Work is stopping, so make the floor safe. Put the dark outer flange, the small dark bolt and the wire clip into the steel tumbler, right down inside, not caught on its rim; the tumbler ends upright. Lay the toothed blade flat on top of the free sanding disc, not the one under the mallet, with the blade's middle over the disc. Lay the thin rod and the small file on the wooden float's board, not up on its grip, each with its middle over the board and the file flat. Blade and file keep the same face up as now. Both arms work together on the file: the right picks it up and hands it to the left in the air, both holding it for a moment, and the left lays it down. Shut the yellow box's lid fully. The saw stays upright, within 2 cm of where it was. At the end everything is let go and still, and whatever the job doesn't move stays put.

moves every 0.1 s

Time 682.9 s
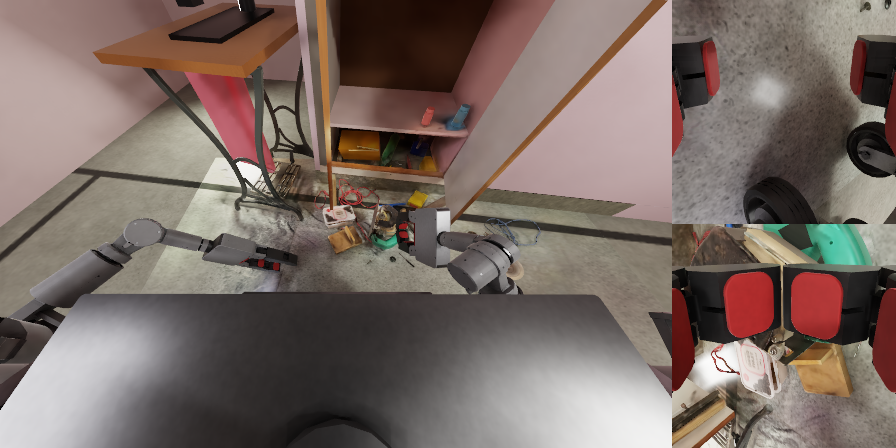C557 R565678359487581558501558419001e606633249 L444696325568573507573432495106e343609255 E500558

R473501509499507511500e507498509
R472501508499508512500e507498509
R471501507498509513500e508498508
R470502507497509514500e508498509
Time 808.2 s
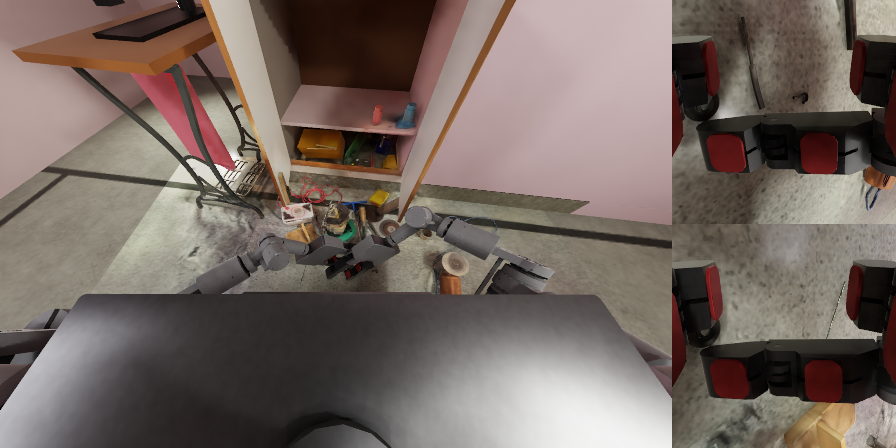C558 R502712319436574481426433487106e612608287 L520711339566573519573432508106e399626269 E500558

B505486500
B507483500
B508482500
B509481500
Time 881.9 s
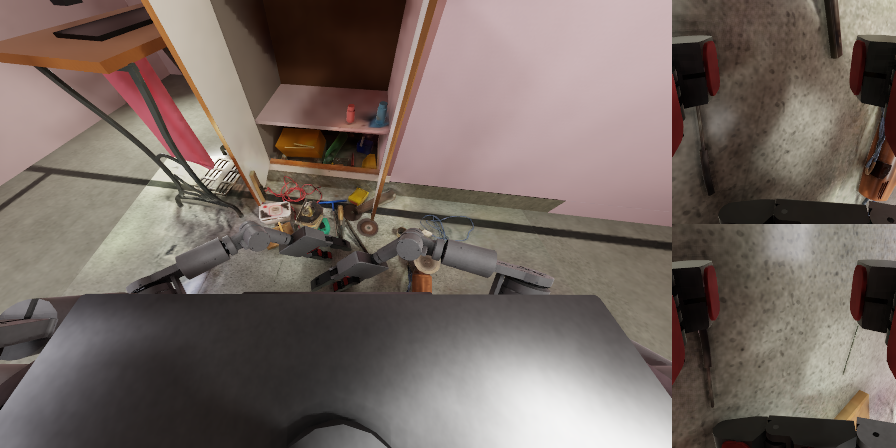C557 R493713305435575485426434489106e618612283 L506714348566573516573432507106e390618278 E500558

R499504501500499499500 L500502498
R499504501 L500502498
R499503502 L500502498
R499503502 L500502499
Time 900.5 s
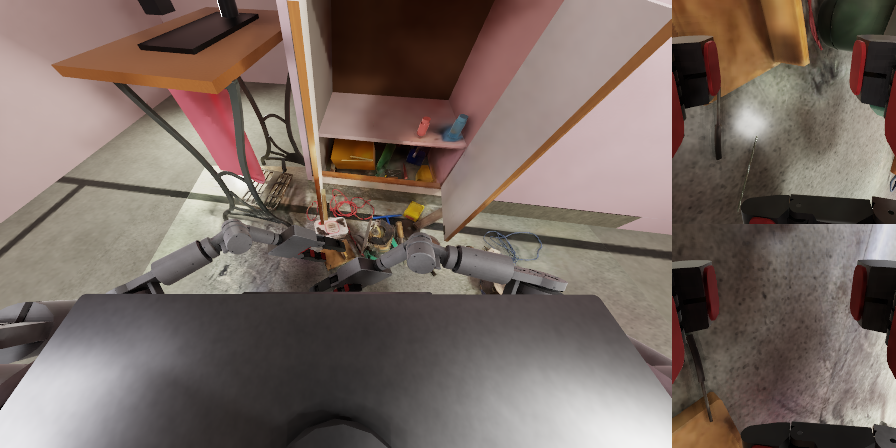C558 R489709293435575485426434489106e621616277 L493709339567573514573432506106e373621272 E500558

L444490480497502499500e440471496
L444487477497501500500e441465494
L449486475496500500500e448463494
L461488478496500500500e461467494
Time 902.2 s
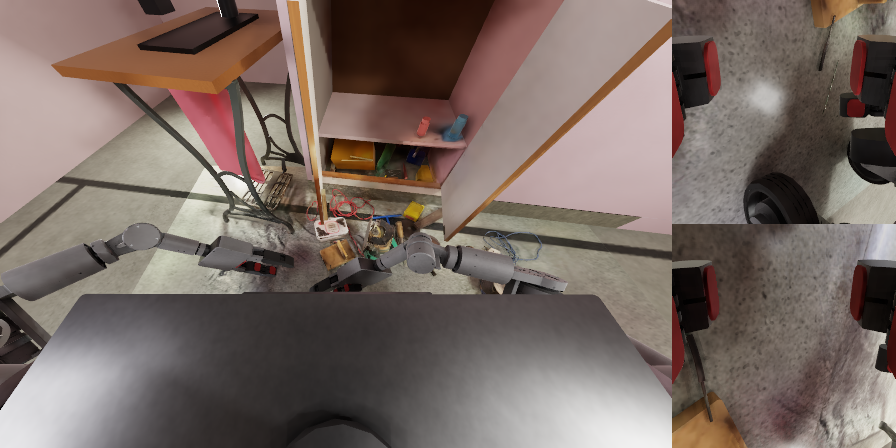C558 R489709293435575485426434489106e620616278 L439699318567574506574433503106e333594256 E500558

L464483481504506499500e482475479
L475485486503505500500e488480486
L486489491502503500500e493487492
L495496496e497495497
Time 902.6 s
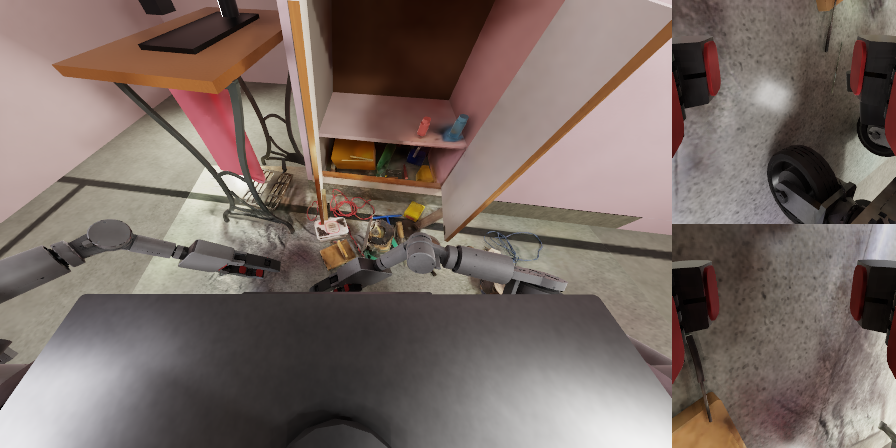C558 R489709293435575485426434489106e620616277 L430694313568573505573432495106e328587250 E500558

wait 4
B498504500
B496508500
B494513500
B492516500
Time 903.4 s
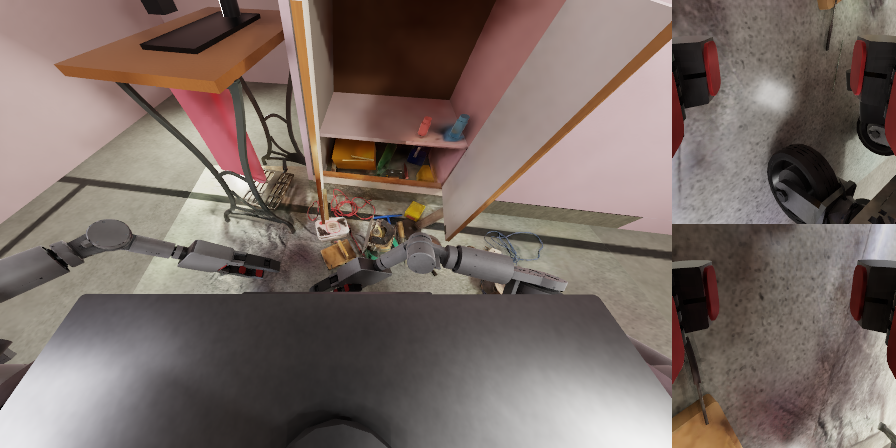C557 R484703297436575485426434489106e615610283 L424687317568573506573432496106e323580252 E500558

B492517500
B491517500
B491517500
B491517500
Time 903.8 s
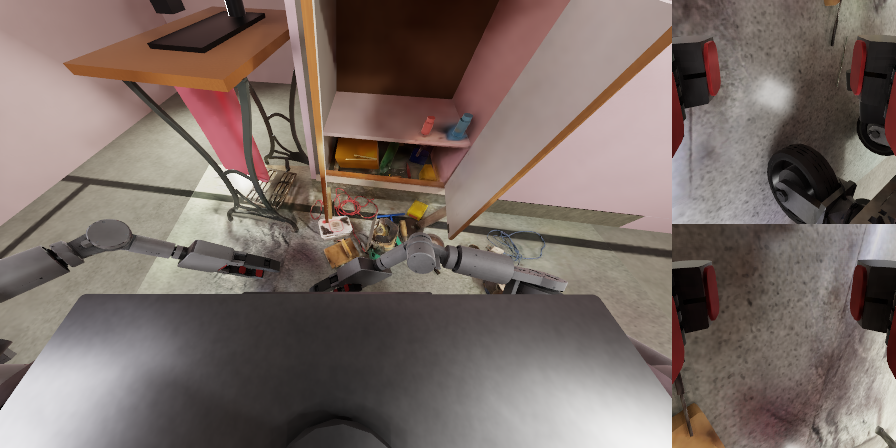C558 R491704297435575485426434490106e622611281 L432689317568573505573432495106e330581254 E500558

B491518500
B491518500
B491518500
B491518500
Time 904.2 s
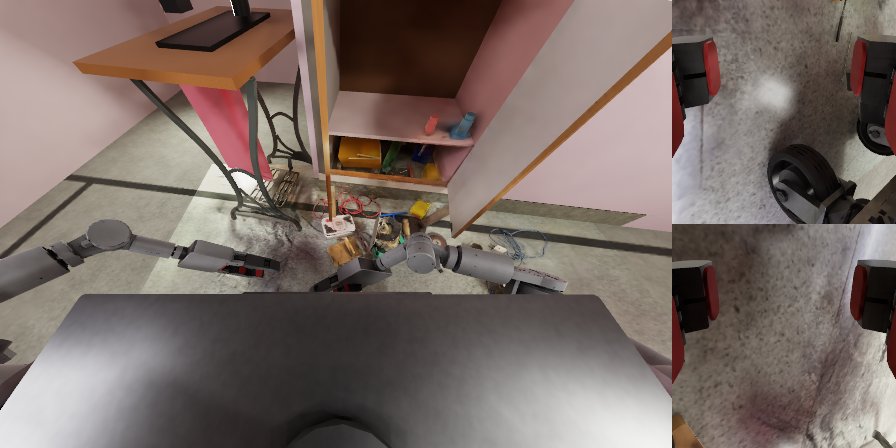C558 R489707293435575485426434489106e620614277 L429691313568573505573432495106e327584250 E500558

B491517500
B493513500
B495509500
B497505500
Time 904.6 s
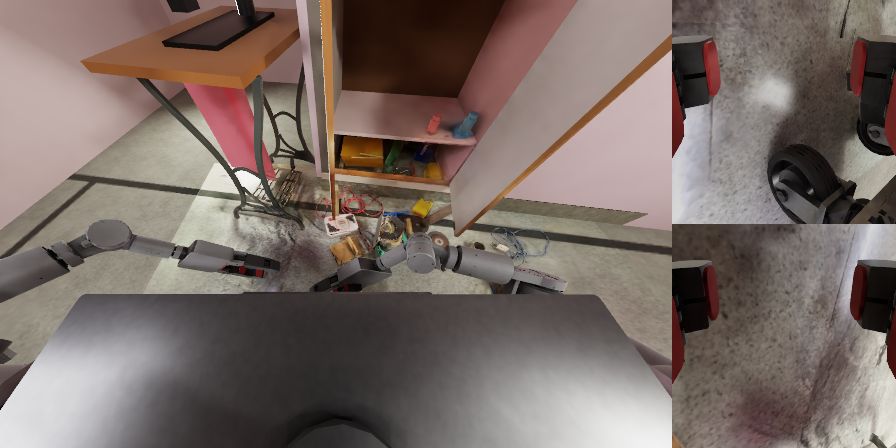C558 R488707294436575484426434489106e620614280 L428691313568573506573432496106e327584249 E500558

hold
hold
hold
R501503505500499498500e494500502
R504509516502498493500e479500507
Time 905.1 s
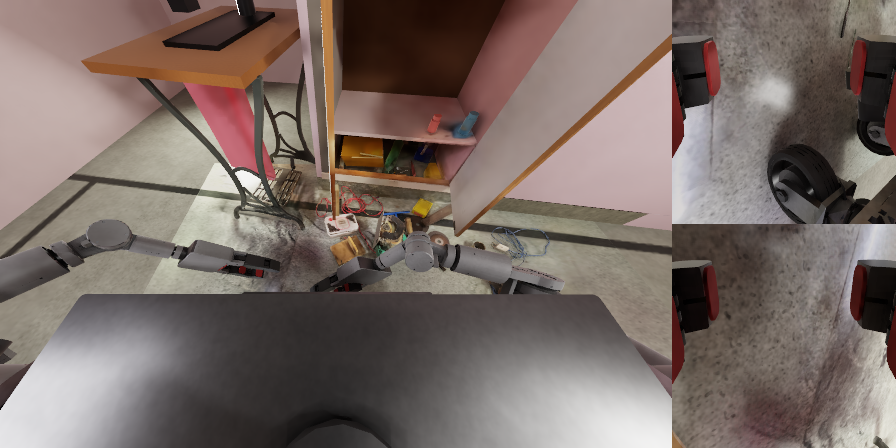C558 R489709289438577484424436488106e616614273 L428692307568573506573432495106e327584243 E500558

R509513528505498487500e464499511
R516513532505498482500e453497512
R519509530503499481500e448495511
R519503523502500483500e454493508
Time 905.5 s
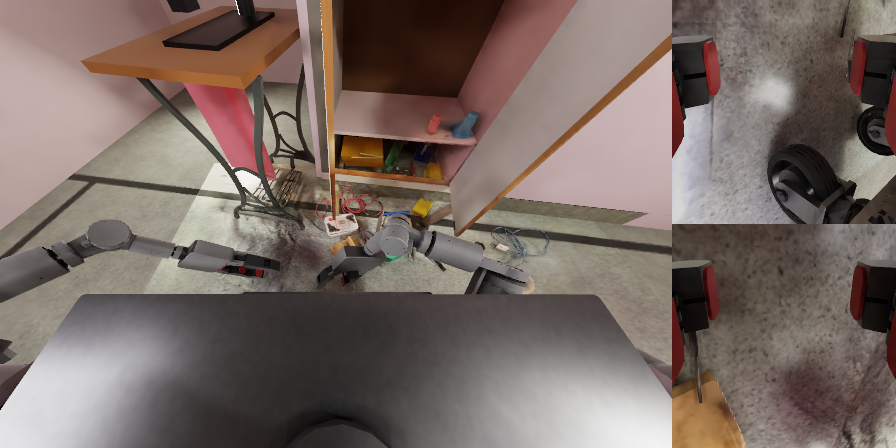C558 R496713302459590488411458484106e600613278 L428692307568573506573432495106e327584243 E500558

R514500512501500489500e472494504
R505499504500500495500e487497502
hold
hold
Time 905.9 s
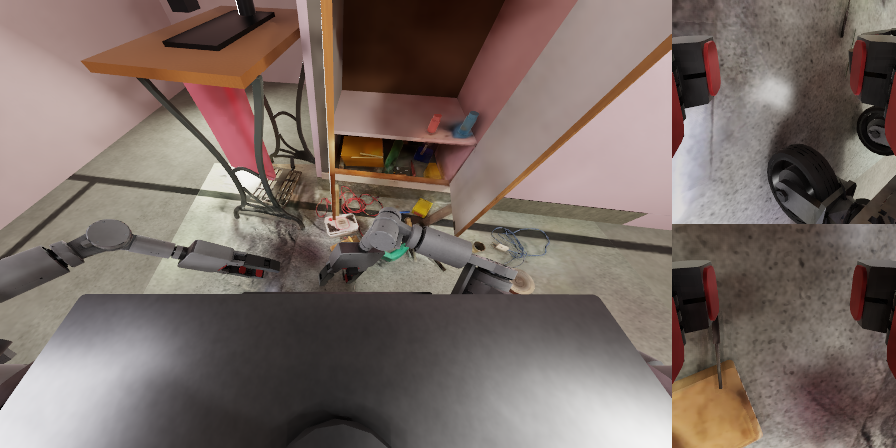C558 R498713304466593489408464484106e592611279 L428692307568573506573432495106e327584243 E500558

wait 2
R501502500501500498500e497498502
R504509503504500492500e487491507
R510515510507501486500e474482512
R516515523511503482500e466476514
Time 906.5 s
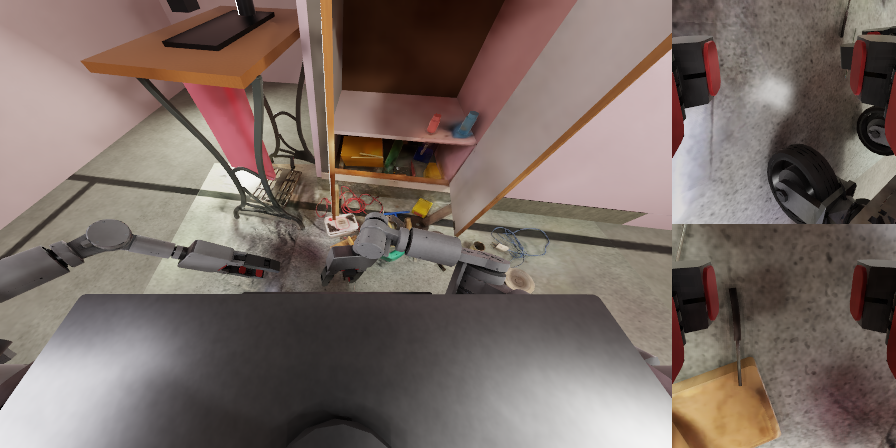C558 R503718307480598496403480484106e586607282 L428692307568573506573432495106e327584243 E500558

R520510535515504482500e464474512
R519502539515504486500e471477508
R513498530511502491500e480485504
R505498514505501496500e490493501
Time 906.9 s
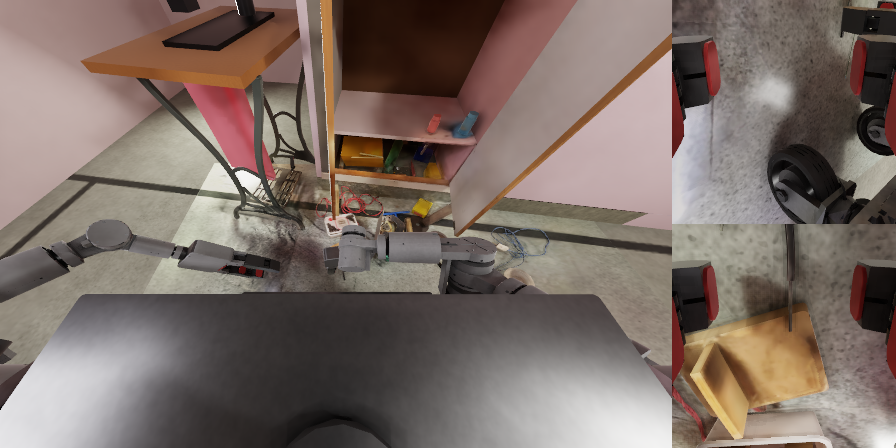C558 R509719320498599514401500486106e576599285 L428692307568573506573432495106e327584243 E500558

R501500503
R500500499
hold
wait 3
R499504501
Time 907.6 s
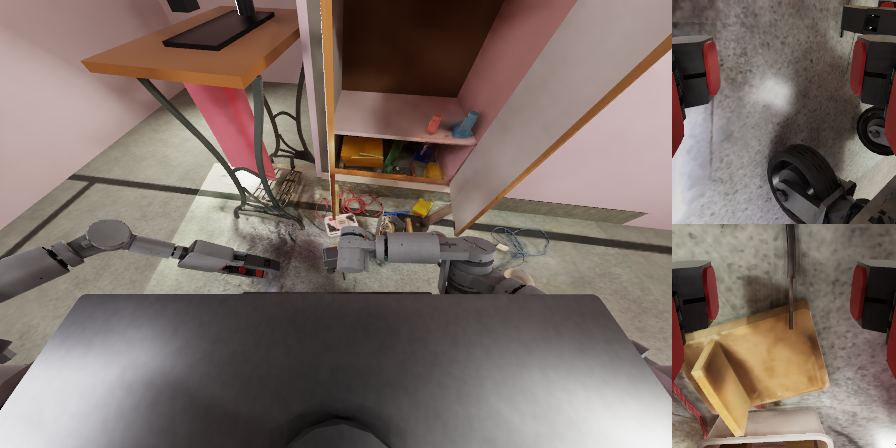C558 R509719320499599514401501487106e575599285 L428692307568573506573432495106e327584243 E500558

R498507502
R498508502
R498508501
R498507501500499500500
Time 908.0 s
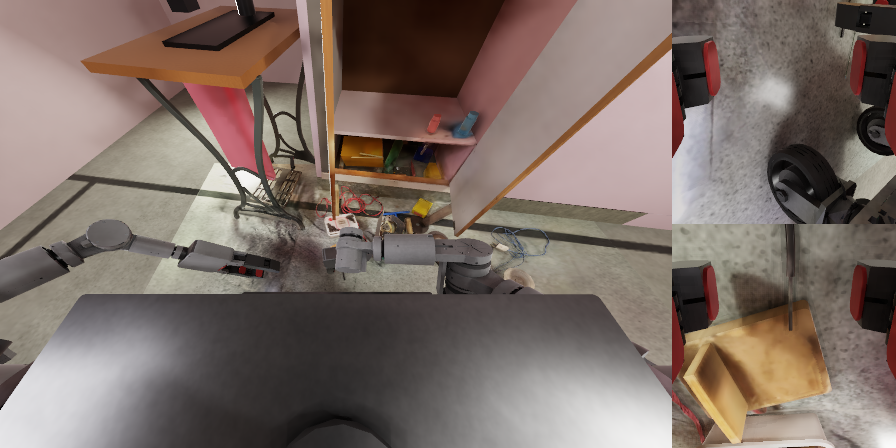C558 R509722322499599515401501487106e573599284 L428692307568573506573432495106e327584243 E500558

R498505501
R498505501
R499505501
R499504500
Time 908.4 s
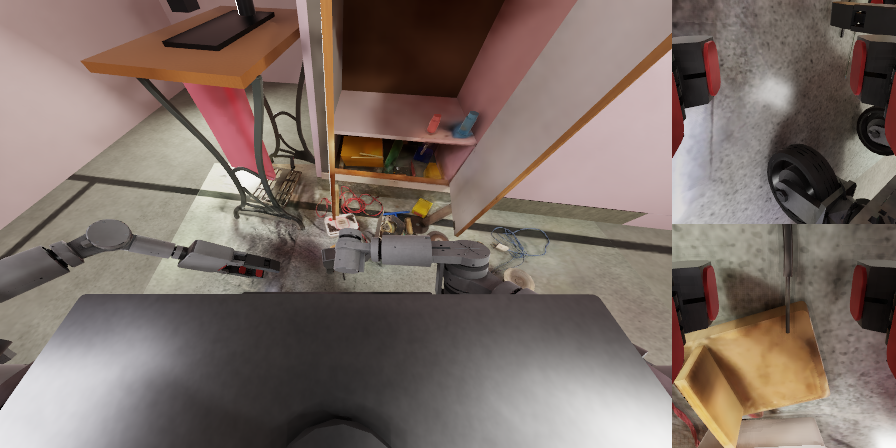C558 R508724322499599515401501486106e572599283 L428692307568573506573432495106e327584243 E500558

R499504500
R499504500
R499504501
R499504501500499500500e497496502
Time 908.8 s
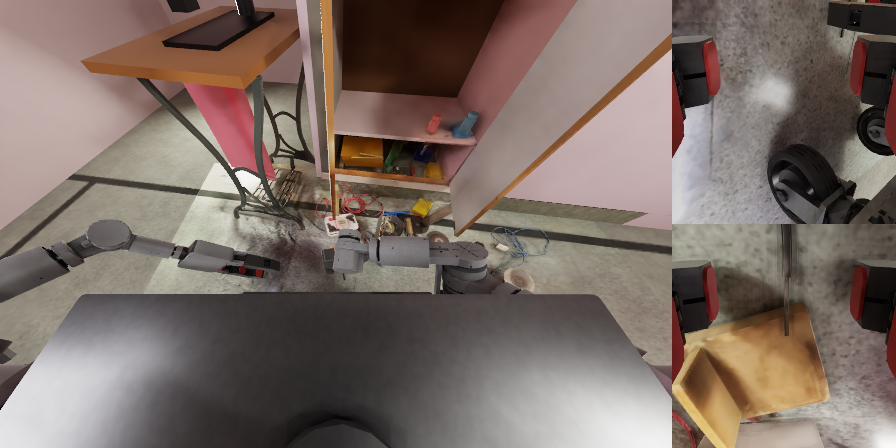C558 R508726322499599514401501486106e571600282 L428692307568573506573432495106e327584243 E500558

R499504500e497496502
R499504501
R499504500
R500504500
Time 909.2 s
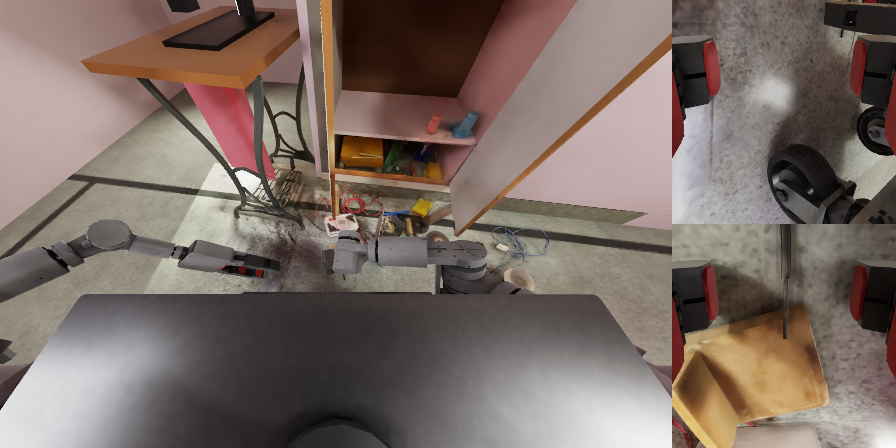C558 R508728323499599515401501486106e570599282 L428692307568573506573432495106e327584243 E500558

R500504500
R500503500
hold
hold
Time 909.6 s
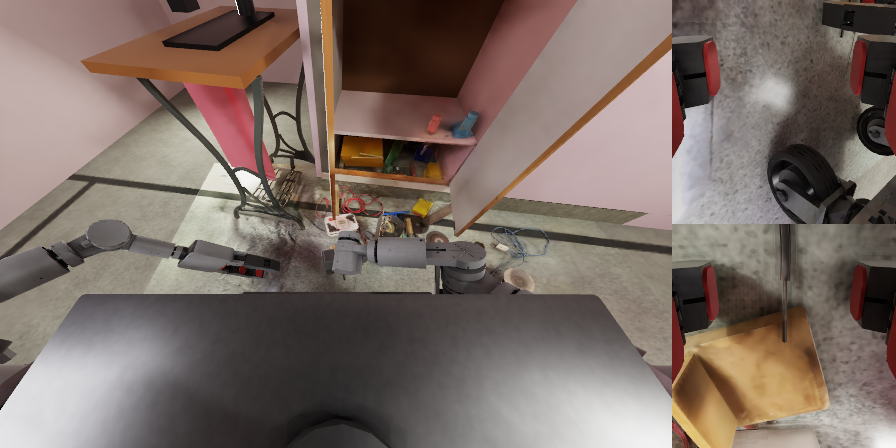C558 R508729322499599515401501486106e570599282 L428692307568573506573432495106e327584243 E500558

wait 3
R500501499
R500502500
R500502500
R500502500
R500500500
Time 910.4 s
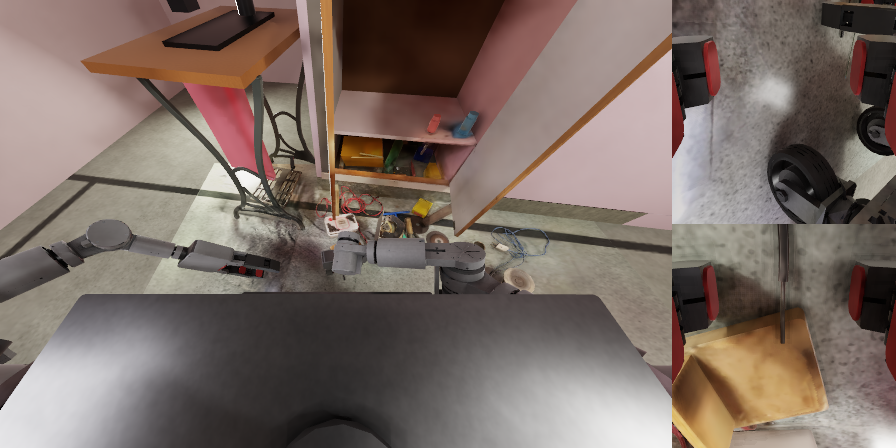C558 R507729323498599515401501485106e569599282 L428692307568573506573432495106e327584243 E500558

R500500500
hold
R500499500
R500498500
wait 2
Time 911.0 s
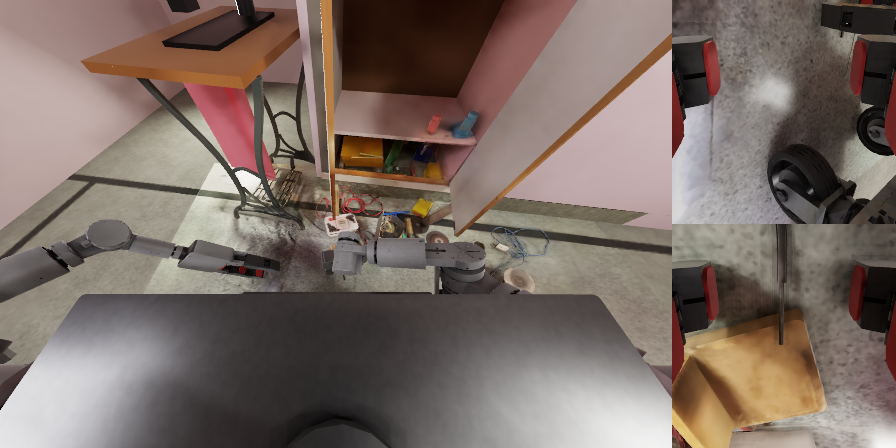C558 R507729322498599515401500485106e570599282 L428692307568573506573432495106e327584243 E500558

R500500500500500500484
R500502500500500500484
R500504500500500500494
R500503500500500500484
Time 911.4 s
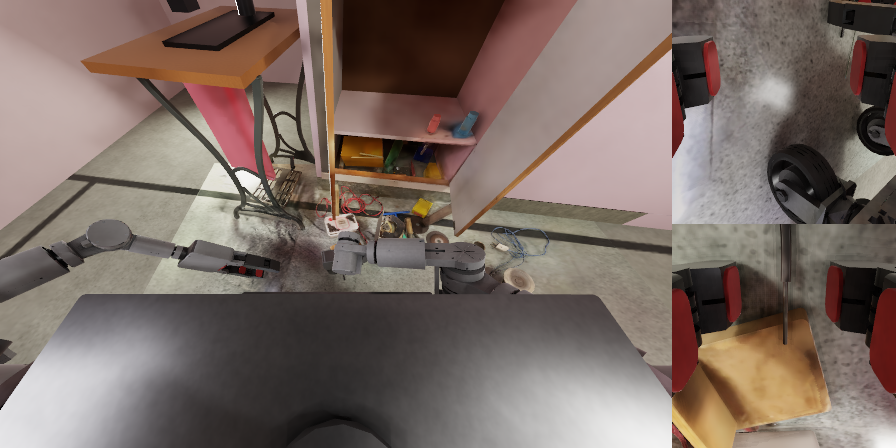C558 R508729323499599515401501486075e569599282 L428692307568573506573432495106e327584243 E500558

R500502500500500500482
R500502500500500500490
R500502500500500500496
R500501500500500500488
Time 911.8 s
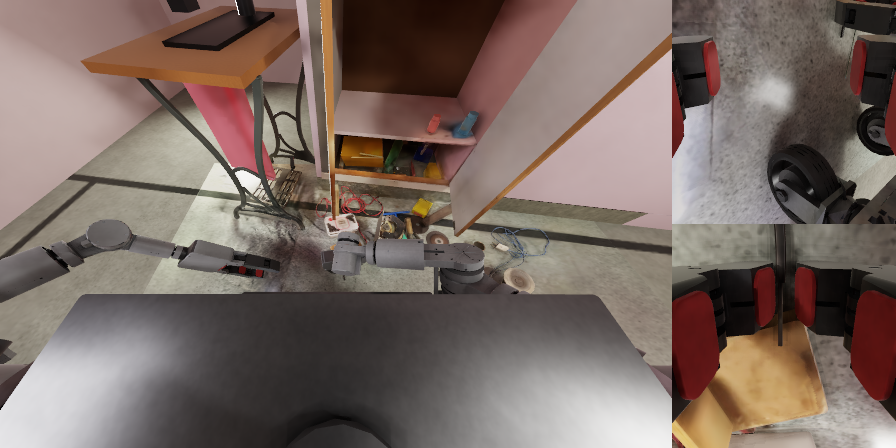C558 R507730323498599515401500486026e569600281 L428692307568573506573432495106e327584243 E500558

R501502500500500500508
R500501500500499500489
R500501500500500500505e499496503
R500501500500500500485e499495503
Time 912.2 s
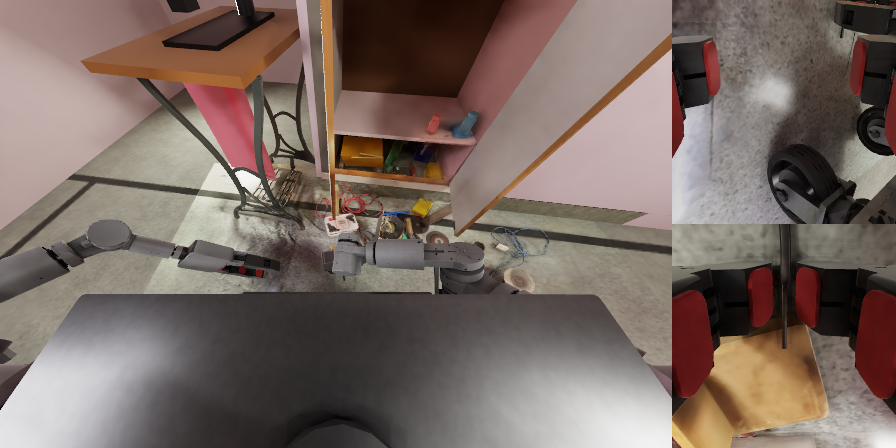C558 R507731322498599515401501485021e569599281 L428692307568573506573432495106e327584243 E500558

R500501500500500500485
R500501500500500500484
hold
hold
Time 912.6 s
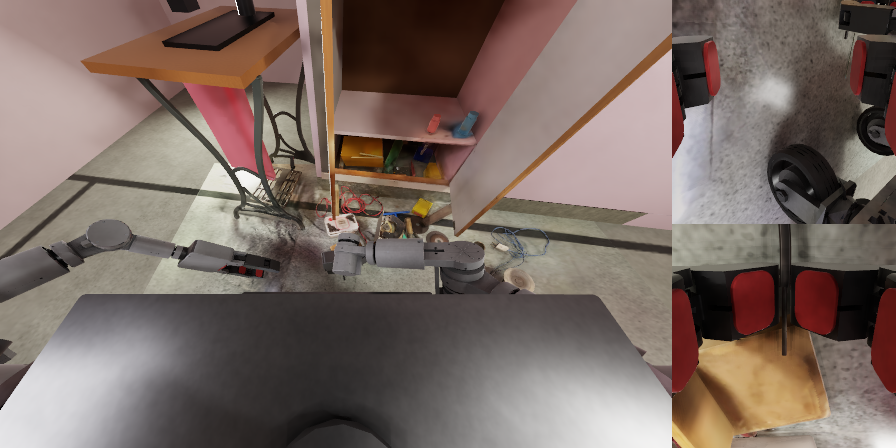C558 R507731322498599515401501485002e569599282 L428692307568573506573432495106e327584243 E500558

hold
R500502500
R500503501
R500503501
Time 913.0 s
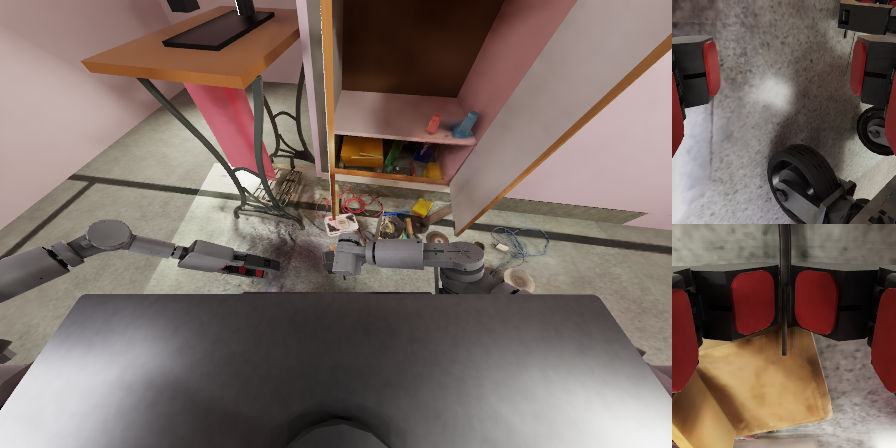C558 R508732323499599515401501486002e569599282 L428692307568573506573432495106e327584243 E500558

R500500500
R500500500
hold
hold
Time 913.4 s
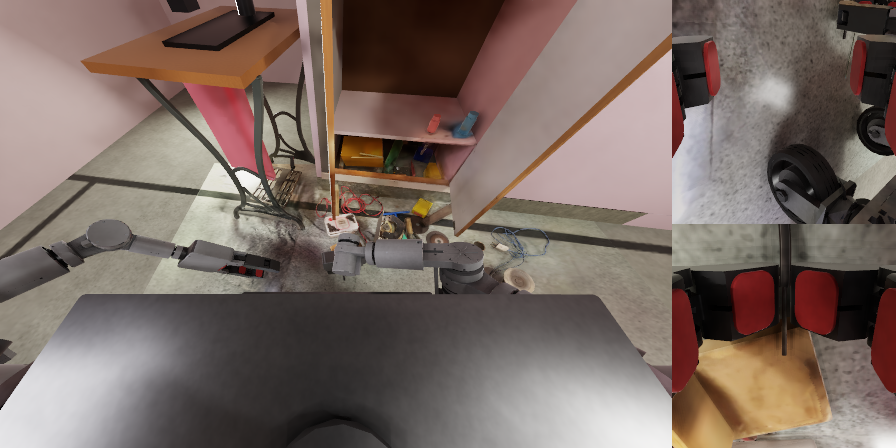C558 R507732322498599514401500486002e568599281 L428692307568573506573432495106e327584243 E500558

hold
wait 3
R500499499
R500497499
R500494498
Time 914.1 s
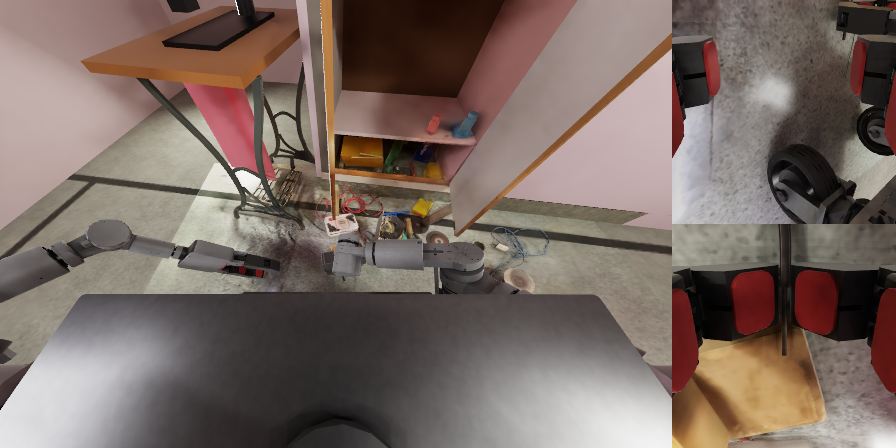C558 R507731322498599514401500485002e569599282 L428692307568573506573432495106e327584243 E500558

R501492498
R501488497
R501484495
R502480493
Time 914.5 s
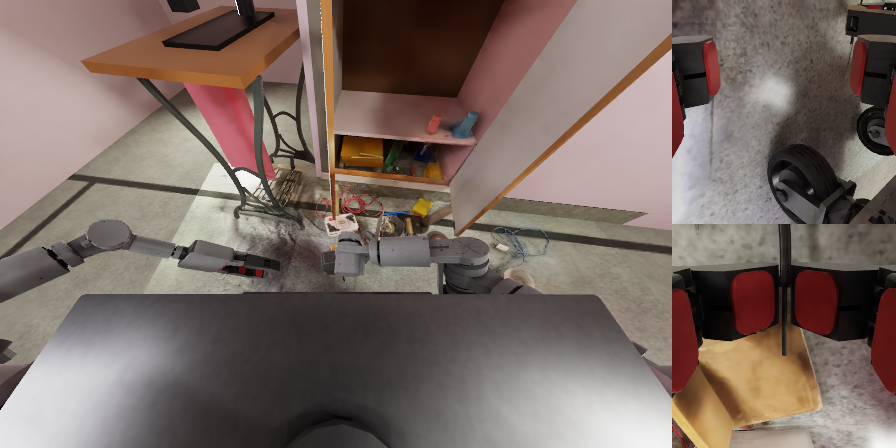C558 R507726320498599514401500485002e572598284 L428692307568573506573432495106e327584243 E500558

R502477493
R502487496
R501497500
hold
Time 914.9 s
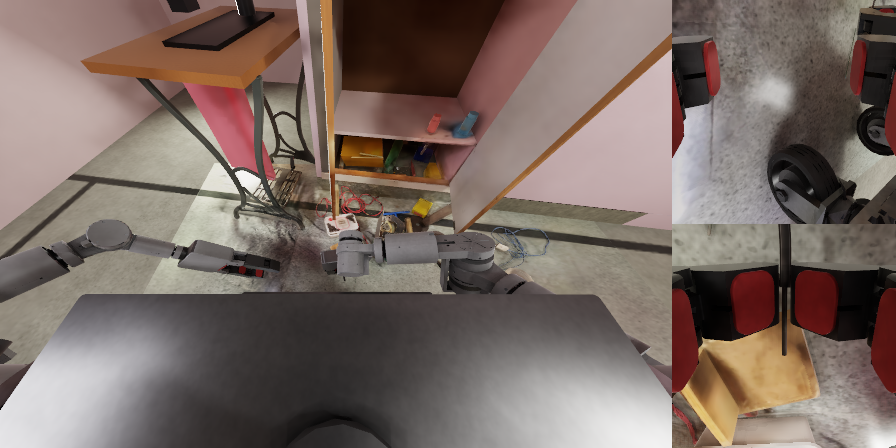C558 R507721319498599514401500485002e574596286 L428692307568573506573432495106e327584243 E500558

hold
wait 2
R500499500500502500498e501500500
R499498499499506501498e502501500
R498496500498512503498e504501501
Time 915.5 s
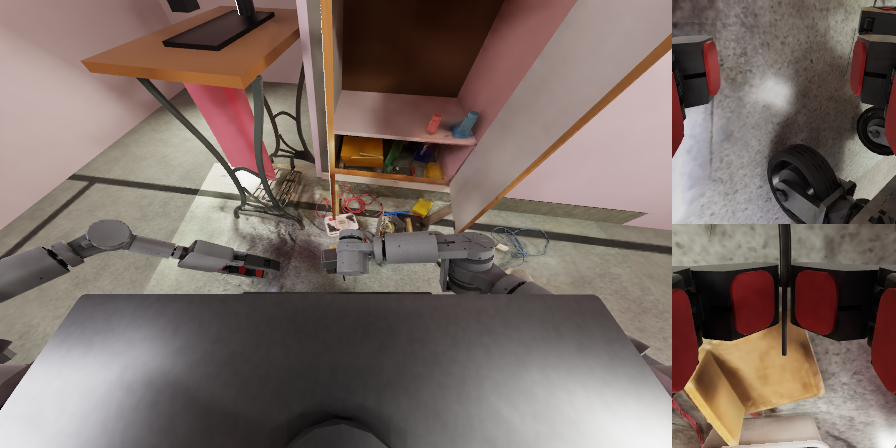C558 R507720319497599514400499492002e574596286 L428692307568573506573432495106e327584243 E500558

R498493500497518505498e506502502
R497492499496522505498e507502501
R497491500496526505498e505502500
R497489500495530506498e507503501
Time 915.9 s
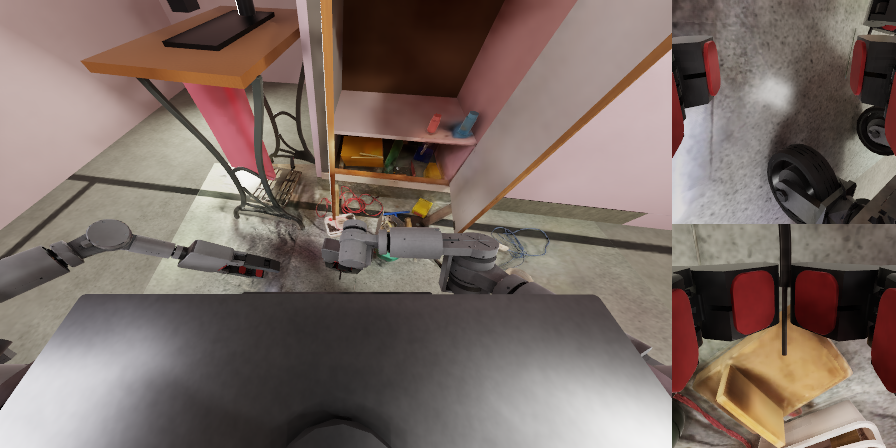C558 R506717319494599510404491527002e577597287 L428692307568573506573432495106e327584243 E500558

R496488500494532506498e508503501
R498489501493533506498e507503500
R498488501492534506498e509504500
R499488501492534505498e508504500
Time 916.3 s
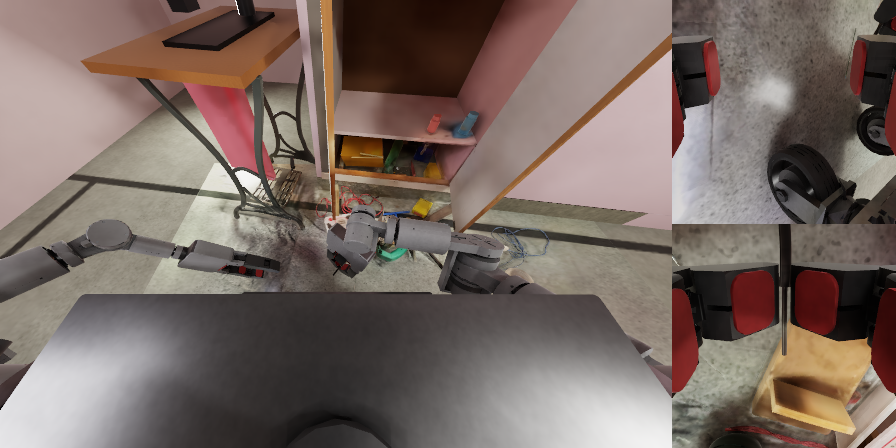C558 R504712319488599504429489570002e580599287 L428692307568573506573432495106e327584243 E500558

R499489501492532505498e508504500
R500490501492530504498e508504500
R501490501492527503498e506503500
R500491501493524503498e506503500
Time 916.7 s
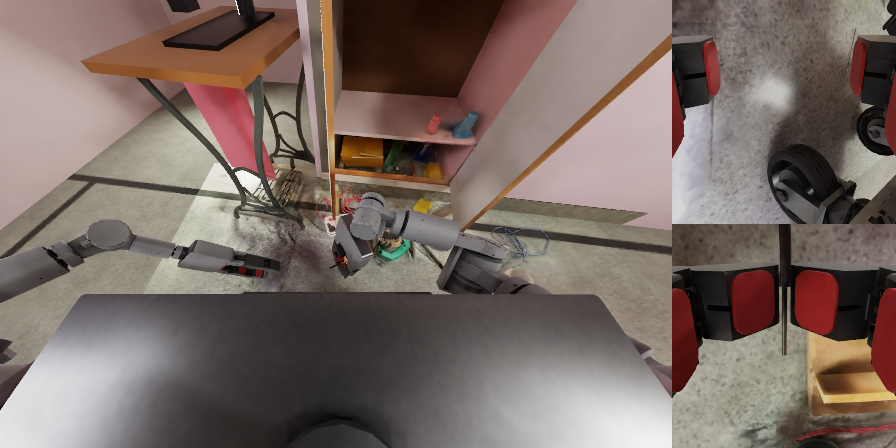C558 R504707319482598499466495594002e583600287 L428692307568573506573432495106e327584243 E500558

R500493501494520502498e506503500
R501496500496514501498e504502500
R501497500498508501498e503502500
R500499500499503501498e501501499
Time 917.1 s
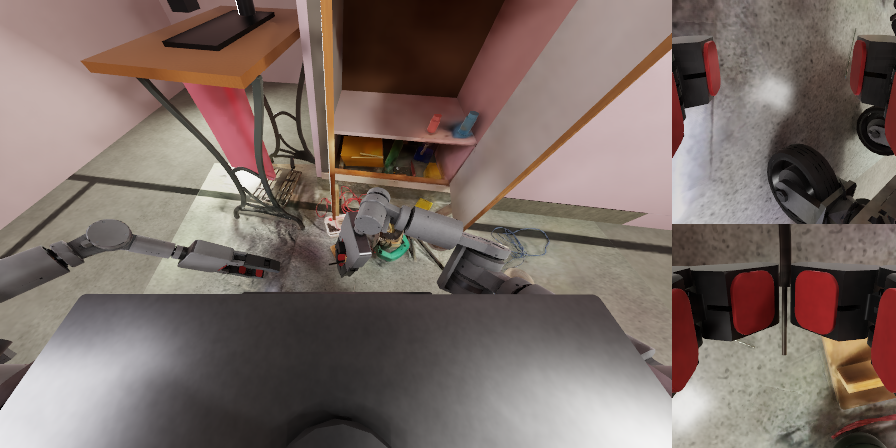C558 R504705320480598497483499599002e585601287 L428692307568573506573432495106e327584244 E500558

hold
hold
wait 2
L503502498500502500500e501503501
L508508491500505500500e505511502
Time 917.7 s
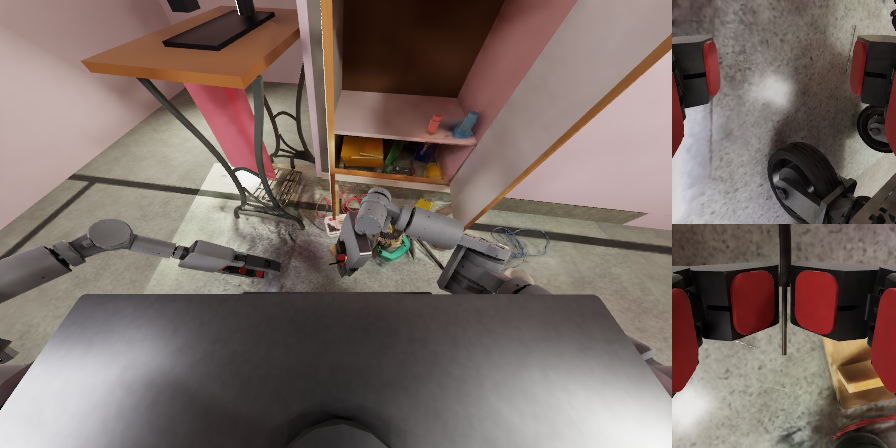C558 R504705319480598497483499599002e585601287 L429692306568573504573432494106e328586244 E500558

L517515483501509500500e510521504
L525522476501513501500e516529507
L533526472502517502500e524537513
L540528470504522502500e532541518
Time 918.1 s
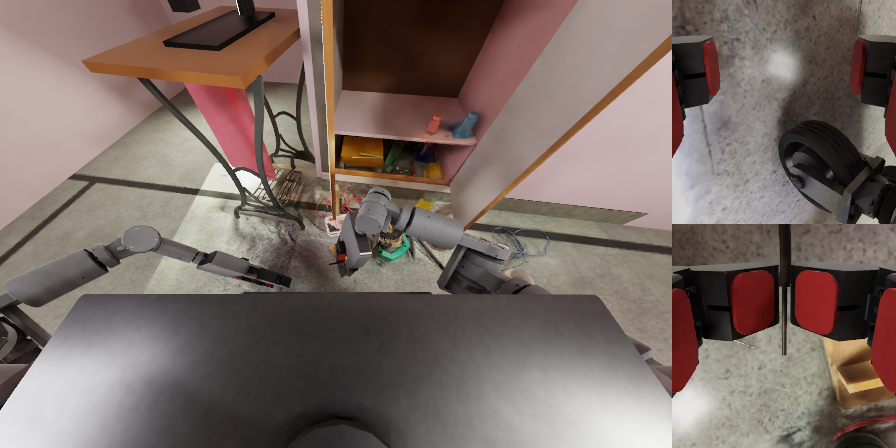C558 R504705320480598497483500599002e585601287 L441702295566574491571434476106e337599249 E500558

L543528472506525503500e540540524
L544527477508528505500e547538530
L543523486511530506500e555533535
L544516500515532507500e562526539
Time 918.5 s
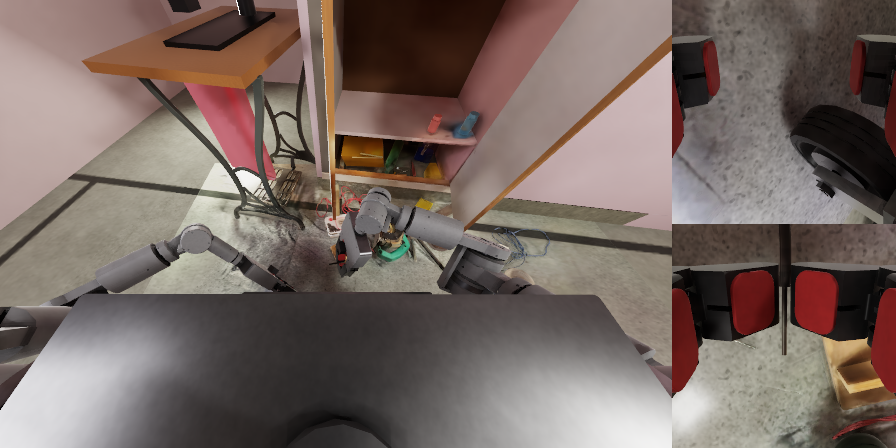C558 R505705320480598497483500599002e585601287 L458712286555580476560442445106e354613259 E500558

L540508514518531508500e564517539
L539500527520530509500e567509538
L536491540522527510500e565500536
L534483547523523509500e561493531
